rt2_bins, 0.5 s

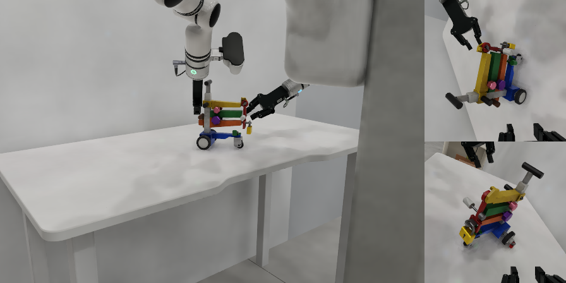R 390 -152 89, 44 73 -53, 87 -21 44, 31. L 331 128 154, 57 -43 -70, -55 43 -72, 35. Camera -465 763 318, 73 -63 -26, -65 -76 0

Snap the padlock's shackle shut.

1 128 128 128 128 128 128 128 128 128 128 128 128 128 107
